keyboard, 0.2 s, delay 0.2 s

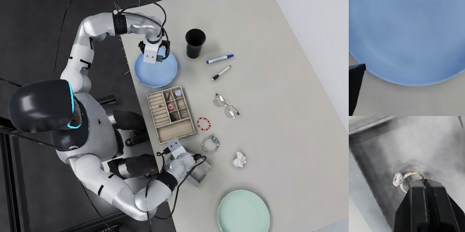R 41 892 57, 2 100 9, 83 -7 56, 2. L -76 801 478, -1 100 0, -99 -1 16, 83. Camera 913, 0 97 26, 100 0 0

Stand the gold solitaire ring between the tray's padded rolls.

R> d1 s2 k1 e9 x2
